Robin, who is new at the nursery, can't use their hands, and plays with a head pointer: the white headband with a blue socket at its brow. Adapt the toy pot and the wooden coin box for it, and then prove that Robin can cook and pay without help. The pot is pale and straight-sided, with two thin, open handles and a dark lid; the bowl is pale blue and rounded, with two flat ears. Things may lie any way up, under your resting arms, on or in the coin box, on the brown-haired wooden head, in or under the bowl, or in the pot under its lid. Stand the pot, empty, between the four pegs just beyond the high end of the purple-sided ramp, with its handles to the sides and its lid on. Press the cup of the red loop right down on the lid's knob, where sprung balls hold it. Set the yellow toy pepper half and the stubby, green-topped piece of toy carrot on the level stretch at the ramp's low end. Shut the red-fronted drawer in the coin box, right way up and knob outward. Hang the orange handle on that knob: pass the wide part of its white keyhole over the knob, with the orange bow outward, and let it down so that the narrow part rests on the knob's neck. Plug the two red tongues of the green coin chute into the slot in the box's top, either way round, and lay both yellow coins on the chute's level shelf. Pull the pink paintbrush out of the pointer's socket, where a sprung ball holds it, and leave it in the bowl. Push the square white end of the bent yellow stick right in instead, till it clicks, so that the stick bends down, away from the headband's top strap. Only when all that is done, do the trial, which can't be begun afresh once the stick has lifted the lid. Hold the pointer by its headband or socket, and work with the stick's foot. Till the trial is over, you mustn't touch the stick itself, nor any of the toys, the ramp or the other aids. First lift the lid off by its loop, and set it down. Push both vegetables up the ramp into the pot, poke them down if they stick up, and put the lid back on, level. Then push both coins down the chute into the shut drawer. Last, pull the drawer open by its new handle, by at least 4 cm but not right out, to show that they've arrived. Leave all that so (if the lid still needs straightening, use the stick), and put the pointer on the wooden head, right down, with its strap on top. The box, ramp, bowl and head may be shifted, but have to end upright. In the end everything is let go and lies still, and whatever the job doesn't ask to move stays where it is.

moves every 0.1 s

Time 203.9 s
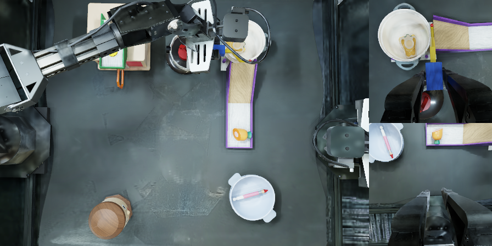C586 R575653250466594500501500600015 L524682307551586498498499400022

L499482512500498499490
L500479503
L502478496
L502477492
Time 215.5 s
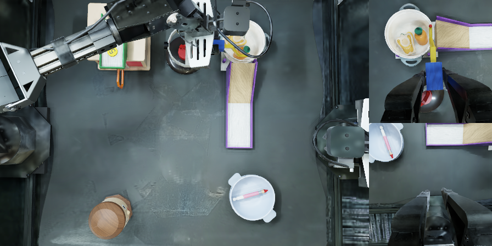C586 R575653250466594500501500600015 L523677308550587499500499400022

L503485494
L503488495
L502493495
L502495498
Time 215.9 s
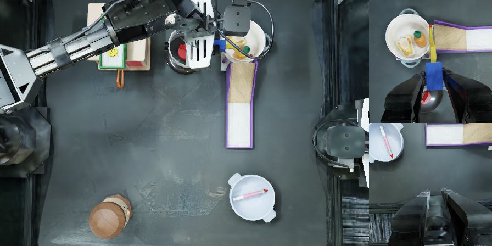C586 R575653250466594500501500600015 L523674307551586499499500400022

L501497500
hold
hold
hold
hold
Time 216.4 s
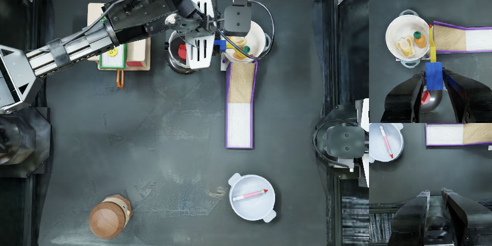C586 R575653250466594500501500600015 L524674307551586499499500400022

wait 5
L486499492498490504490
L473496484497481508490
L455494475498471509490
L444495471500465509490
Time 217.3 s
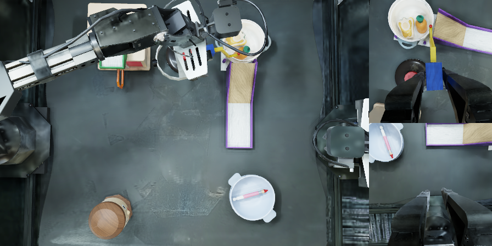C586 R575653250466594500501500600015 L514670301544589510529497404022

L437505471503464506490
L434517474505466504490
L438526478505472500490
L443531480505477498490
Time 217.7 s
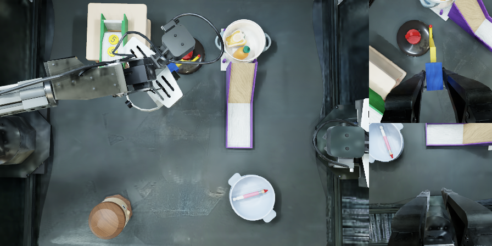C586 R575653250466594500501500600015 L493672291536588531567499426022

L455530486504484498490
L465529491504490499490
L479527499503495501490
L488526504502498502490
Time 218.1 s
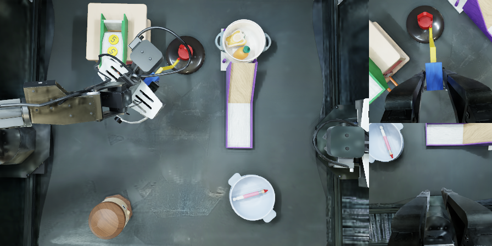C586 R575653250466594500501500600015 L484677288536585538576497436022

L498528511501500503490
L504532515501500504490
L502530514501500505490
L497522511500499505490
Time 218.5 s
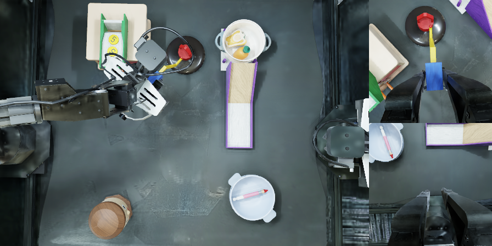C586 R575653250466594500501500600015 L486682290536585539576497435022

L496515507500499504490
L496514506500499504490
L496513506500499504490
L496513506500500504490
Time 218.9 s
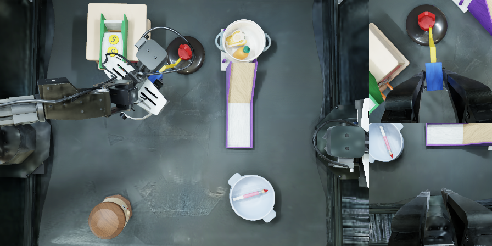C586 R575653250466594500501500600015 L485683291535585539576498436022

L497509504
L498506502
L498505501
L499503500
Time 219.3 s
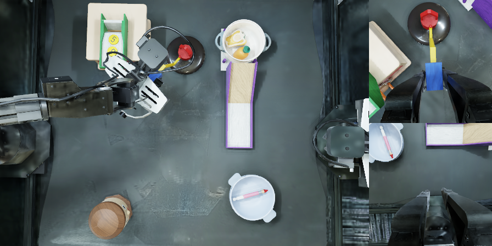C586 R575653250466594500501500600015 L485685292534586539577499436022

L499502500
hold
hold
L498502500
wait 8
L505498505
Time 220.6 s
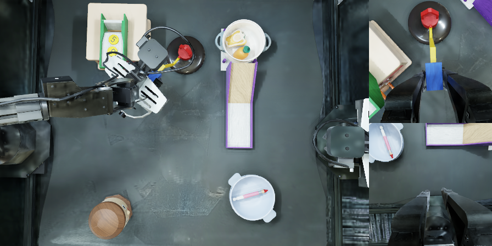C586 R575653250466594500501500600015 L485685292533586539576500435022

L510497511501500500490
L513499515
L516497515
L517497515
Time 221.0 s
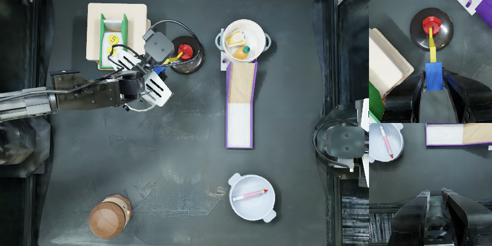C586 R575653250466594500501500600015 L488686297532586539576501435022

L517497516
L513496511
L509496505
L505491501
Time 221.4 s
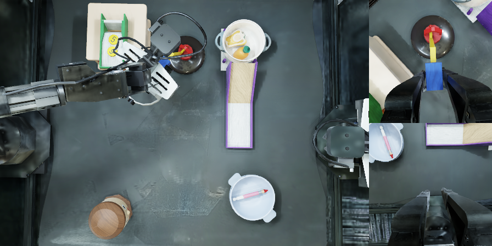C586 R575653250466594500501500600015 L490686300532586539576501435022

L505485499
L504480499
L505476499
L505472499500500497490
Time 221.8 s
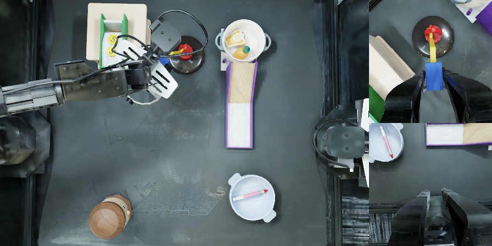C586 R575653250466594500501500600015 L490683300531587539576502435022

L505472499500499497490
L505478499501499497490
L505484499501500497490
L506486499501500496490
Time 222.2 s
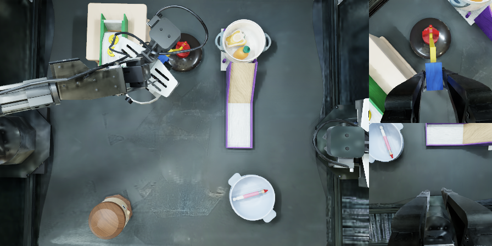C586 R575653250466594500501500600015 L490679300530587539577502436022

L506488498500500496490
L506488498500501497490
L506489499500500497490
L505491499
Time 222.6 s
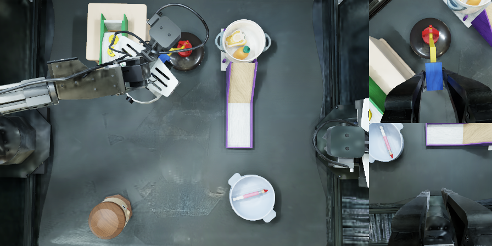C586 R575653250466594500501500600015 L491677300532586539577501436022

L502495498
L502497499
hold
hold
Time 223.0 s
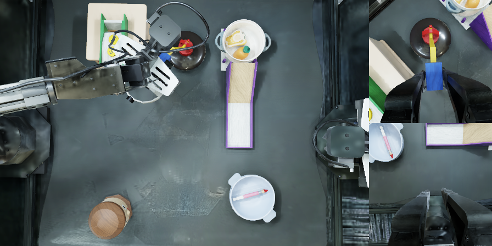C586 R575653250466594500501500600015 L491676300533586540577500436022

hold
hold
L501490500
L501482500
L507477501
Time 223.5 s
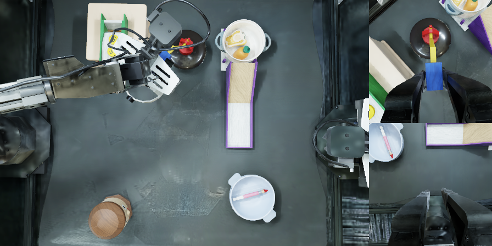C586 R575653250466594500501500600015 L492672300533586539577500436022

L512476502501501500490
L524474504
L534475506
L543476506501500501490
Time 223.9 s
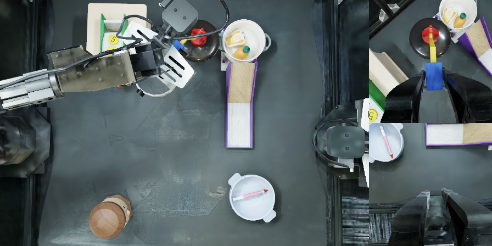C586 R575653250466594500501500600015 L501661302534585540577500436022

L546476505
L548477504
L547476503
L541485501499502501490
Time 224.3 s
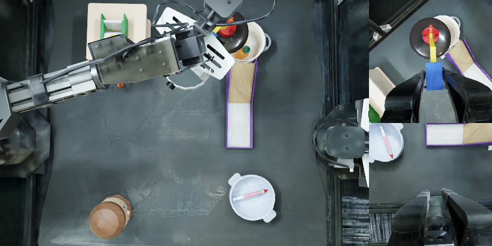C586 R575653250466594500501500600015 L517652304534585541577500436022

L535493498
L528506499
L524514500
L519525501
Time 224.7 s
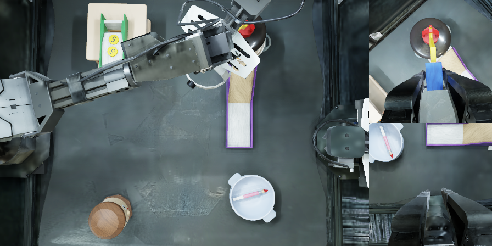C586 R575653250466594500501500600015 L527653305534585540577500436022

L515530503
L510529503
L505529502
L501522502
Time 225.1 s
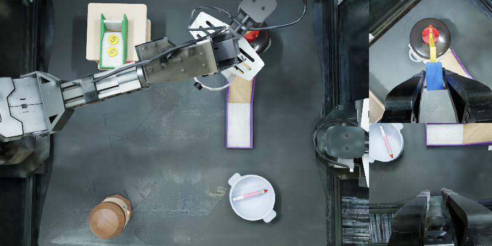C586 R575653250466594500501500600015 L531661305535585540576499435022

L499512503
L498507501
L498506501
L498506501
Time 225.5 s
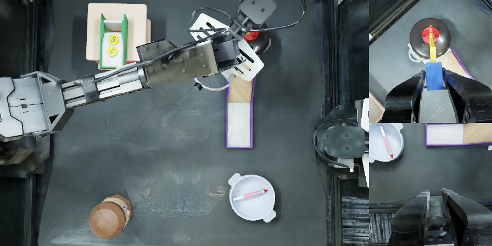C586 R575653250466594500501500600015 L531662305535585540576499435022

L498506502
L499504501
L499502501
hold
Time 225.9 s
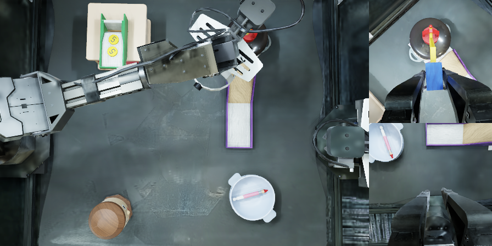C586 R575653250466594500501500600015 L531663305534585540576500435022

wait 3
L499503499
L499505497
L499503498
L500501498
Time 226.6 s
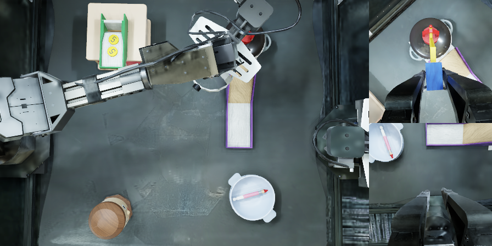C586 R575653250466594500501500600015 L530667305533586540576501435022

L500498499
L501493498
L501493498
L500497497
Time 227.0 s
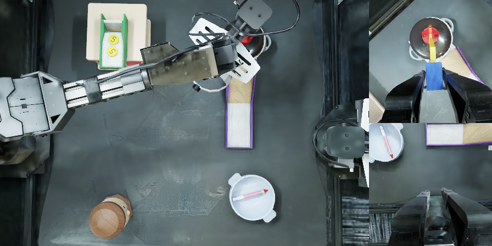C586 R575653250466594500501500600015 L530669305532586540576501435022

L501497497
L501496498
L500497499
L500498499
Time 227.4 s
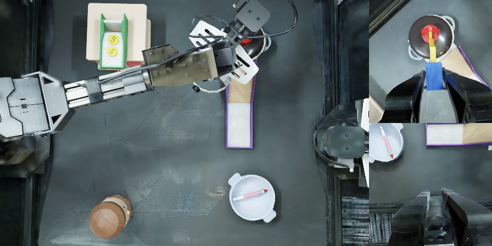C586 R575653250466594500501500600015 L530672305532586540576501435022

L500496500
L501496500500502498490
L500492501
L500491500
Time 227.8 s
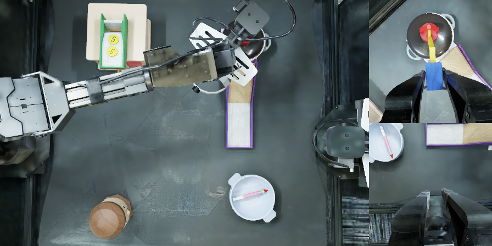C586 R575653250466594500501500600015 L530674305532586539575501434022

L500489500
L500489500
L500489500
L499489500
L499492500
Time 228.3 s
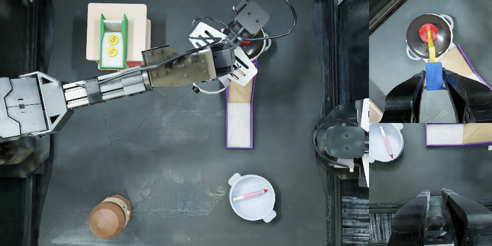C586 R575653250466594500501500600015 L530672305534586539575501434022

L500494501
L500497501
L500497501
L500498502
L500499502
L500499502
L500499502
L500499501
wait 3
L493499491
L485498482499502499490
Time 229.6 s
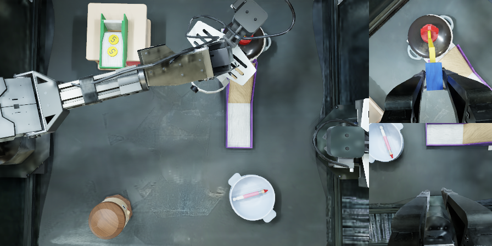C586 R575653250466594500501500600015 L528671305534585539575500434022

L481500477
L483502475
L485498475
L487491477
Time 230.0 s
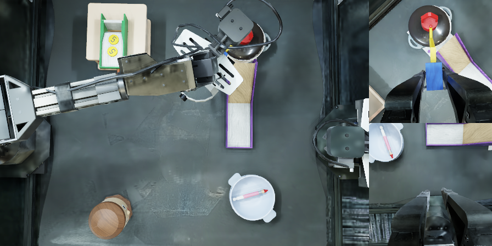C586 R575653250466594500501500600015 L523667299536585538574498433022

L485487483
L483488487500502503490
L473492501499503506490
L466495511498506508490
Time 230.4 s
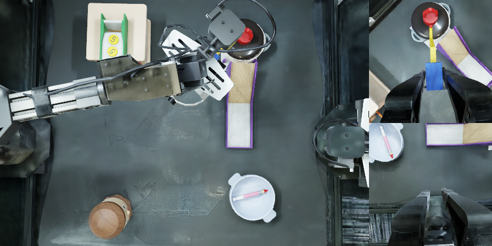C586 R575653250466594500501500600015 L516660296536586537571500430022

L451497524496508510490
L439498535495509511490
L431497533494511510490
L427497526493513510490
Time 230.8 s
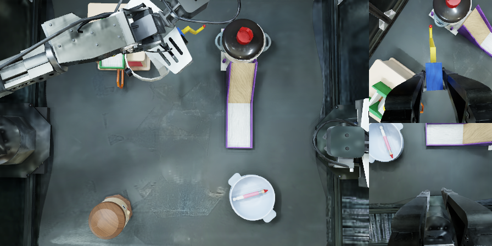C586 R575653250466594500501500600015 L495655307531591528560504420022

L426497517492515507490
L426500510492517506490
L427499501493519502490
L426500495493521500490
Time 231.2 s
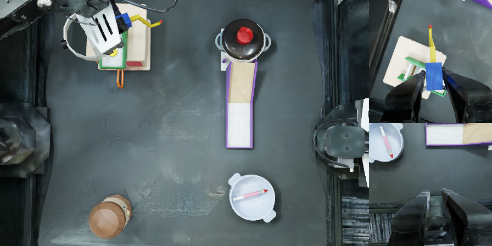C586 R575653250466594500501500600015 L468650311533593515538502408022

L429500485494523495490
L432500478496524492490
L446504474498522491490
L459507473499519490490
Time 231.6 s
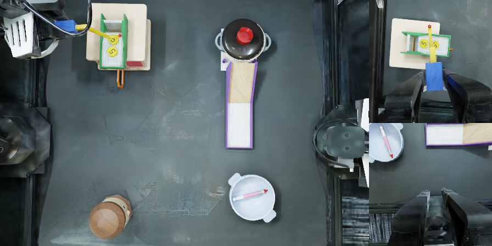C586 R575653250466594500501500600015 L444645305546588506509502400022

L476516478498513493490
L488521486496507496490
L498532492494504499490
L503540496494502500490
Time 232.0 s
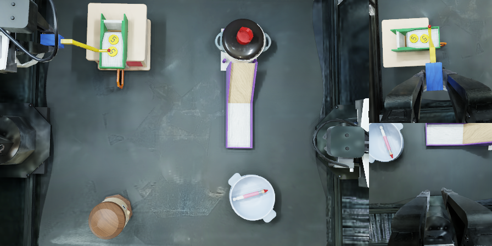C586 R575653250466594500501500600015 L439649300552585503499505400022

L503534499494500501490
L503523499494500501490
L503516498494500501490
L503514499494500501490
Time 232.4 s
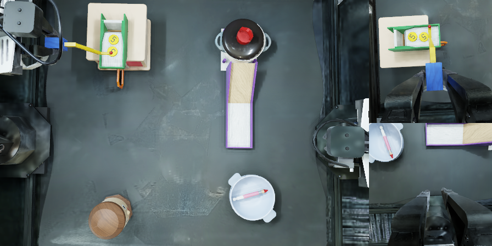C586 R575653250466594500501500600015 L439652300553585503498505400022

L503513499494500501490
L504514499494500502490
L502512499495500502490
L502508499497500501490
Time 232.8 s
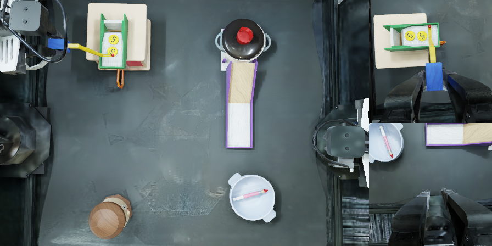C586 R575653250466594500501500600015 L439655300552586500498501400022

L501504498
L501502499
hold
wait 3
L502505500
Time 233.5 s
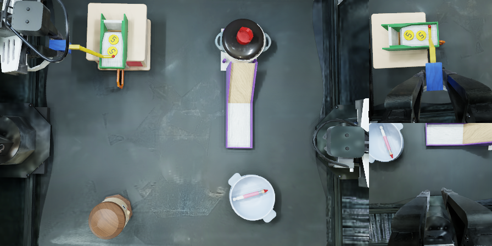C586 R575653250466594500501500600015 L439656300552586499499500400022

L503511501
L502515501
L501517500
L501511500
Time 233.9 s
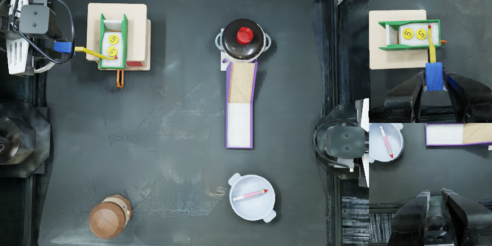C586 R575653250466594500501500600015 L440661300552586499500499400022

L501505500
hold
hold
hold
L500501504
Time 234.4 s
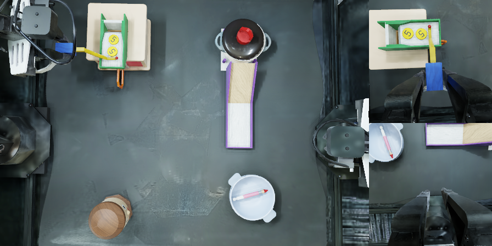C586 R575653250466594500501500600015 L440661300552586499499499400022

L500500509
L500499512
L500497515
L498497517
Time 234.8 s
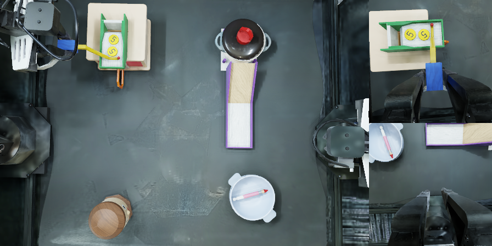C586 R575653250466594500501500600015 L441662303552586498497499400022

L498497517
L497497519
L496497519
L496497520
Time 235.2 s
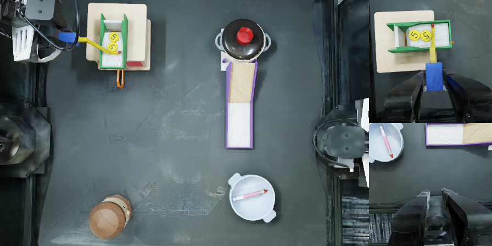C586 R575653250466594500501500600015 L441662307552585497497498400022

L496497519
L496497518
L496497519
L496497519
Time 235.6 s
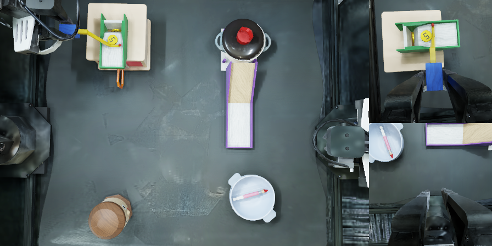C586 R575653250466594500501500600015 L441662311552585497497498400022

L496497519
L496497519
L495496520
L496496515
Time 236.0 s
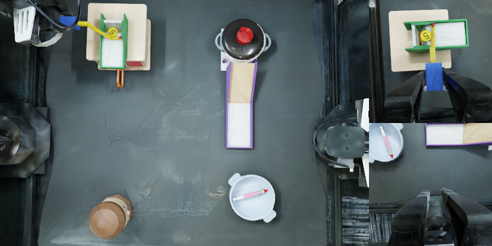C586 R575653250466594500501500600015 L441662316552585497497498400022

L496496510
L496496506
L496496506
L496490501
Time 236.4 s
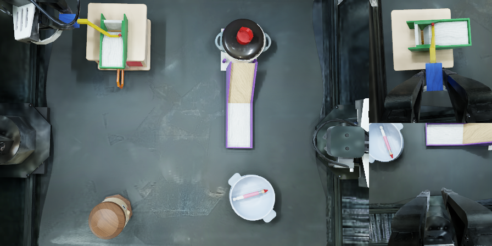C586 R575653250466594500501500600015 L441662317552586498498498400022

L497485496
L499482488
L501482483
L502484478
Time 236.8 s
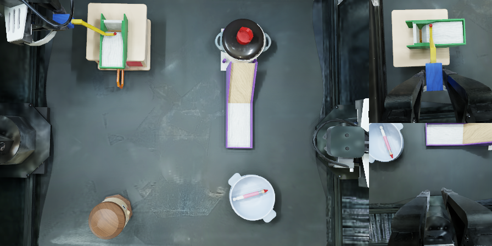C586 R575653250466594500501500600015 L439658314551586499499499400022

L502485472
L501491480
L501498488
L501501493
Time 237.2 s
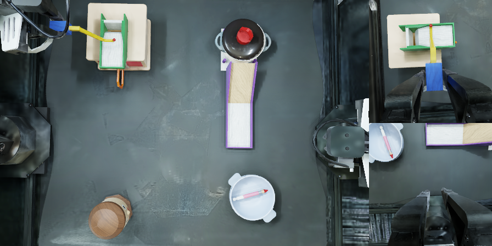C586 R575653250466594500501500600015 L440654310552586500499501400022

L501501494
L501502495
L502501495
L501501496
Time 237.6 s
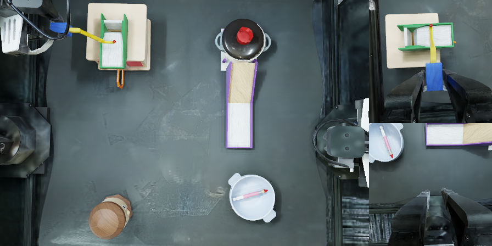C586 R575653250466594500501500600015 L440655309551586499499500400022

L501500498
hold
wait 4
L500493499
L499485500
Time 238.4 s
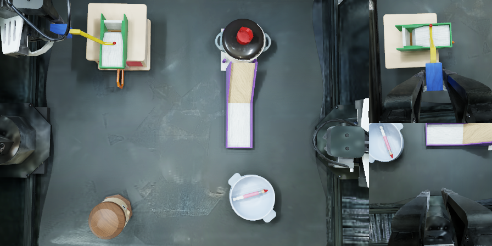C586 R575653250466594500501500600015 L440654308551586498499499400022

L497483499
L494483499
L487491494
L481496491
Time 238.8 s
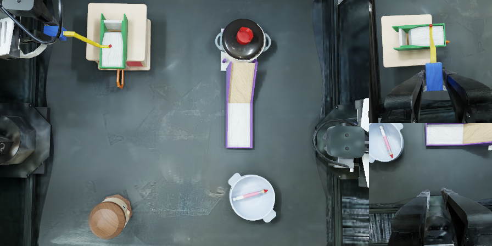C586 R575653250466594500501500600015 L438650305551586498498499400022

L471509483
L466521474500500501490
L468530471
L473535471
